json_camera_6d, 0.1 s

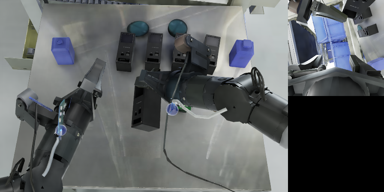R 17 -19 630, -59 -9 81, -76 -29 -58, 43. L -95 -35 561, 29 -78 55, -37 44 82, 57. Camera 712, 2 -41 -91
{"right": {"position": [0.017, -0.019, 0.630], "rotation": [-0.288, 0.952, -0.103, -0.758, -0.292, -0.583], "gripper": 0.043}, "left": {"position": [-0.095, -0.035, 0.561], "rotation": [0.883, 0.438, 0.165, -0.371, 0.440, 0.818], "gripper": 0.057}}

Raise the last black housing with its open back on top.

{"right": {"position": [0.050, -0.034, 0.618], "rotation": [-0.401, 0.915, -0.046, -0.700, -0.339, -0.628], "gripper": 0.000}, "left": {"position": [-0.042, 0.013, 0.564], "rotation": [0.735, 0.626, 0.261, -0.526, 0.282, 0.803], "gripper": 0.058}}
